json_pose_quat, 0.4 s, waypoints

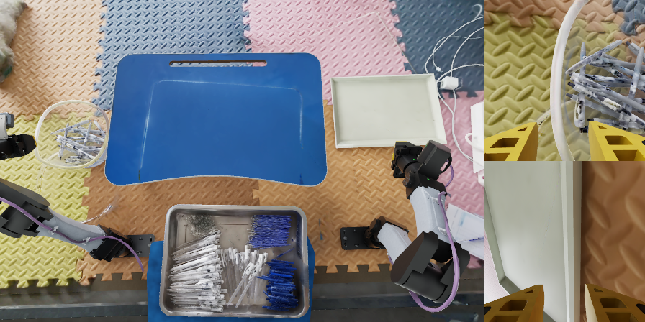R 268 -496 -159, 65 -9 -75, -75 2 -66, 24. L 330 679 -105, 50 -15 -85, 2 -98 18, 31. Camera -1 -11 833, 25 2 -97, -3 -100 -3
{"right": {"position": [0.268, -0.496, -0.159], "rotation": [0.219, -0.645, 0.678, -0.277], "gripper": 0.024}, "left": {"position": [0.330, 0.679, -0.105], "rotation": [0.087, 0.962, 0.033, 0.255], "gripper": 0.031}}

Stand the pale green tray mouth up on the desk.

{"right": {"position": [0.272, -0.494, -0.165], "rotation": [0.237, -0.655, 0.662, -0.276]}, "left": {"position": [0.339, 0.685, -0.113], "rotation": [0.095, 0.957, 0.034, 0.272], "gripper": 0.032}}
